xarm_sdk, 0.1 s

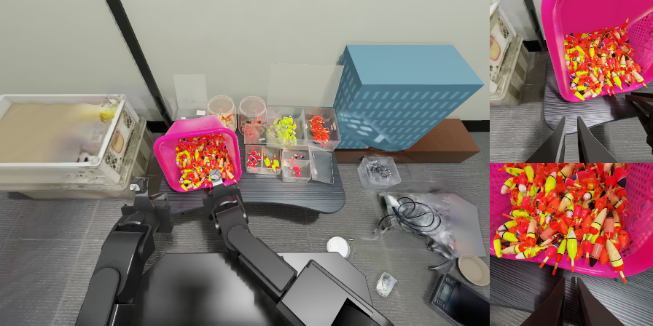R 476 99 40, 73 28 -63, 35 -94 -1, 12. L 417 229 131, 80 -4 -59, -5 -100 0, 12. Base. Camera 216 23 656, 50 -1 -87, -1 -100 0
right.set_servo_cartesian([475.6, 99.2, 39.9, -179.2, -51.2, 20.0])
right.set_gripper_position(106)
left.set_servo_cartesian([417.3, 229.3, 131.2, -179.6, -53.6, -3.1])
left.set_gripper_position(102)
base.move(0.0, 0.0, 0.0)

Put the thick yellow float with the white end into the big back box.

right.set_servo_cartesian([475.1, 98.7, 37.8, -179.5, -51.1, 20.2])
right.set_gripper_position(99)
left.set_servo_cartesian([417.3, 229.3, 131.1, -179.6, -53.6, -3.1])
left.set_gripper_position(105)
base.move(-0.2, -0.1, 0.0)
